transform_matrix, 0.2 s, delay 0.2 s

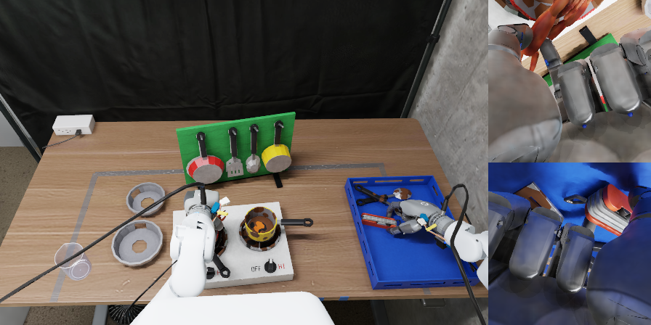R 511 -484 17, 9 25 -96, -96 27 -2, 40, tips -65 -138 233, -61 -188 234, -30 -144 134, -9 -147 130, 10 -154 122. L 464 58 139, 5 2 -100, 95 32 5, 10, tips -56 159 220, -57 178 222, -30 153 127, -9 155 123, 10 161 115. Camera -88 3 1013, 66 -3 -75, -4 -100 0
right matrix: -0.258 -0.962 0.094 0.511 -0.929 0.273 0.250 -0.484 -0.266 -0.023 -0.964 0.017; gripper: 0.040; thumb: -0.065 -0.138 0.233; index: -0.061 -0.188 0.234; middle: -0.030 -0.144 0.134; ring: -0.009 -0.147 0.130; little: 0.010 -0.154 0.122
left matrix: -0.322 0.945 0.049 0.464 0.947 0.322 0.019 0.058 0.002 0.053 -0.999 0.139; gripper: 0.010; thumb: -0.056 0.159 0.220; index: -0.057 0.178 0.222; middle: -0.030 0.153 0.127; ring: -0.009 0.155 0.123; little: 0.010 0.161 0.115

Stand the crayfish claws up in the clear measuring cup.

right matrix: -0.235 -0.967 0.100 0.510 -0.936 0.253 0.246 -0.481 -0.263 -0.035 -0.964 0.058; gripper: 0.042; index: -0.061 -0.187 0.234
left matrix: -0.360 0.925 0.126 0.459 0.927 0.370 -0.067 0.089 -0.109 0.093 -0.990 0.165; gripper: 0.002; thumb: -0.056 0.158 0.220; ring: -0.009 0.155 0.124
